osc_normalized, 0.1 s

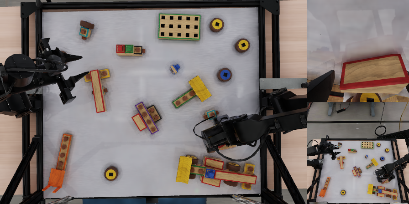R -164 -285 22, -49 -12 -86, 24 -97 0, 78. L 113 202 203, 32 -73 -60, 91 40 0, 45. Camera 0 -11 858, 0 0 -100, -1 -100 0

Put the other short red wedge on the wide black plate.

[-0.005, 0.002, -0.007, 0.006, 0.003, 0.003, 0.04, 0.000, 0.000, 0.000, 0.000, 0.000, 0.000, -0.14]
